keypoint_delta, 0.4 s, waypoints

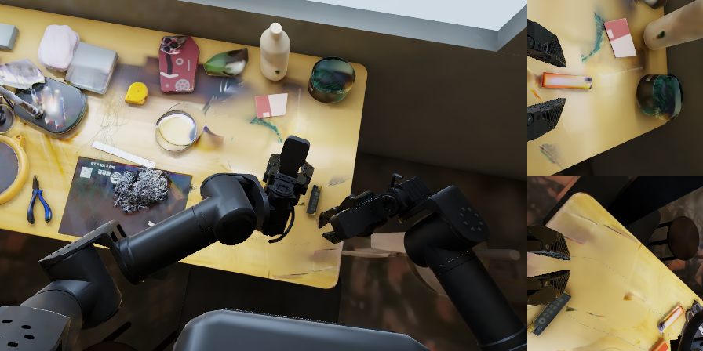R 145 883 42, -45 87 -20, -42 -1 91, 16. L 73 879 210, 21 79 58, 94 -1 -33, 45. Camera 928, 0 98 19, 100 0 0

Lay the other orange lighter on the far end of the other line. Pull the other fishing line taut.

R499502482499500495497500505 L500501500503499502494497504
